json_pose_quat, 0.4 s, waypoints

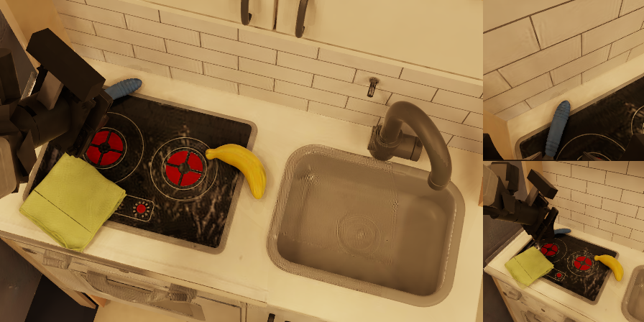R 436 108 47, 75 -29 -59, -44 -89 -13, 45. Camera 100 -195 915, 35 9 -93, 26 -96 0
{"arm": {"position": [0.436, 0.108, 0.047], "rotation": [0.046, 0.863, -0.229, 0.448], "gripper": 0.045}}

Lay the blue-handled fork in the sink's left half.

{"arm": {"position": [0.476, 0.101, 0.016], "rotation": [0.051, 0.877, -0.176, 0.444]}}
